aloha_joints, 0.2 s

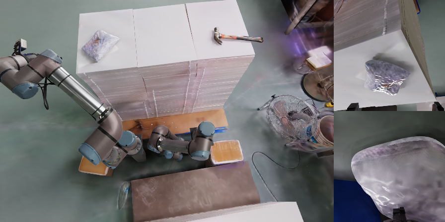R joints 156 36 84 -239 -126 47, 159 30 86, 70 13 -70, -18 98 0, 0. L joints 136 -95 62 -74 -137 63, 350 541 1312, 67 -37 -64, 44 90 -6, 88. Camera -340 44 2097, 38 -5 -92, -12 -99 0
[2.370, -1.665, 1.081, -1.284, -2.395, 1.103, 1.00, 2.729, 0.625, 1.459, -4.165, -2.195, 0.823, 0.00]

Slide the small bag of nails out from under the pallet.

[2.370, -1.665, 1.081, -1.284, -2.395, 1.103, 1.00, 2.714, 0.643, 1.431, -4.161, -2.189, 0.808, 0.00]
